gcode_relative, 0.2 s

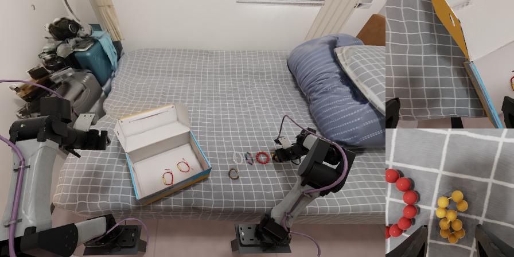R 349 -486 40, 27 16 -95, 22 -97 -10, 42. L 268 350 308, 47 -1 -88, -1 -100 0, 90. Camera -82 -6 821, 63 -2 -78, -1 -100 1

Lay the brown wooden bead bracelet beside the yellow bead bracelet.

T1 G91 G1 X-11.8 Y30.0 Z28.0 A-2.3 B-2.5 C-1.1 S42.8
